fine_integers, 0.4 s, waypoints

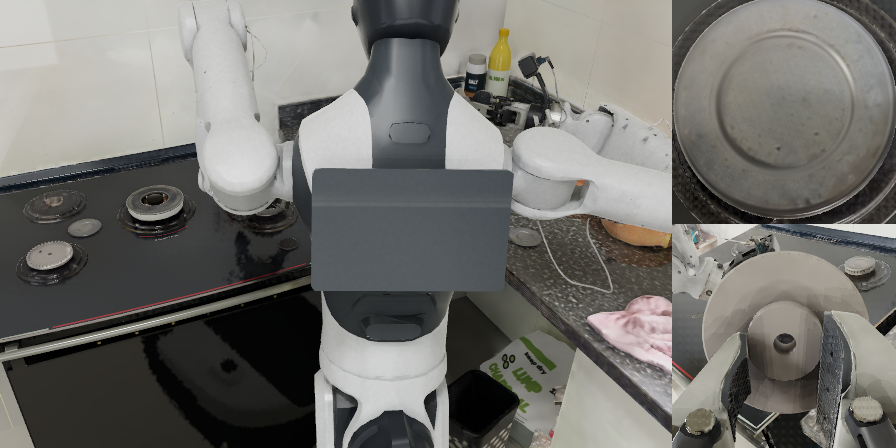R 312 -199 314, 42 91 7, 90 -40 -19, 28. L 438 245 25, 72 -24 -65, -34 -94 -3, 112. Camera -937 144 856, 83 -4 -55, -5 -100 0
31213,-19899,31427,-14996,-7690,-14210,2815,43815,24482,2497,27026,-4932,12529,11161

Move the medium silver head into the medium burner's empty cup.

31210,-19907,31438,-15000,-7686,-14206,0,44125,24693,5403,26979,-4920,12812,11818
